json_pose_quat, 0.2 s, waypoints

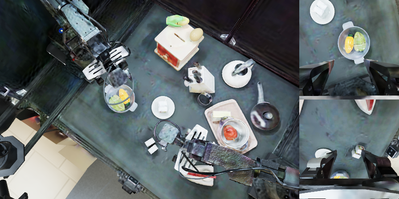R -109 -73 146, -3 22 -98, -100 -8 1, 59. L -46 263 176, -8 -22 -97, -94 33 0, 59. Camera -189 9 875, 21 14 -97, 58 -82 0
{"right": {"position": [-0.109, -0.073, 0.146], "rotation": [0.072, -0.730, 0.674, 0.085], "gripper": 0.059}, "left": {"position": [-0.046, 0.263, 0.176], "rotation": [0.096, 0.575, -0.810, 0.066], "gripper": 0.059}}

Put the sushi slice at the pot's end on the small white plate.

{"done": true}
